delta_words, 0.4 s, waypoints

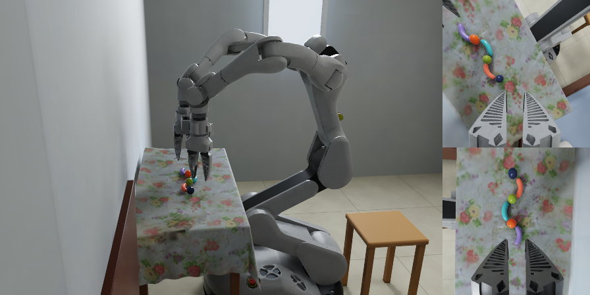R -170 734 1881, -3 100 -7, -99 -4 -14, 47. L -84 706 1603, 0 100 0, 91 0 -41, 46. Camera 811, 0 34 94, 100 0 0

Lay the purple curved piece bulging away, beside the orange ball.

R right 16 up 51 away 20 cw 1 open 1 L right 0 tipaway 0 open 1
